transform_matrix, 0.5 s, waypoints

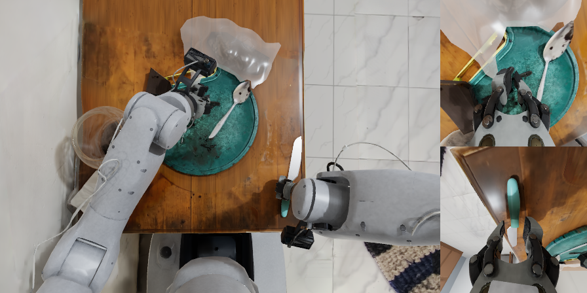R 236 -186 22, 0 0 -100, 20 98 0, 39. L 478 37 25, 38 -32 -87, -49 -87 11, 0. Camera 310 -1 753, 5 0 -100, 0 -100 0
right matrix: -0.979 0.203 -0.004 0.236 0.203 0.979 0.000 -0.186 0.004 -0.001 -1.000 0.022; gripper: 0.039
left matrix: 0.786 -0.488 0.380 0.478 -0.384 -0.866 -0.320 0.037 0.485 0.105 -0.868 0.025; gripper: 0.000

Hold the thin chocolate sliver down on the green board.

right matrix: -0.980 0.201 -0.002 0.237 0.201 0.980 -0.004 -0.187 0.001 -0.004 -1.000 0.014; gripper: 0.040
left matrix: 0.787 -0.488 0.378 0.478 -0.385 -0.867 -0.318 0.037 0.483 0.104 -0.870 0.020
